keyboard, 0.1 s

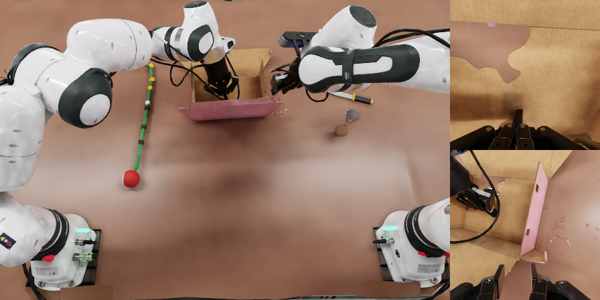R 159 851 540, -37 92 7, 90 34 28, 37. L -7 1002 602, 25 91 -34, 97 -21 14, 0. Camera 1020, -1 93 37, 100 1 0

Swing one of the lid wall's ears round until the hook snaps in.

R> a2 f2 k3 e6 l3 z9 L> x1
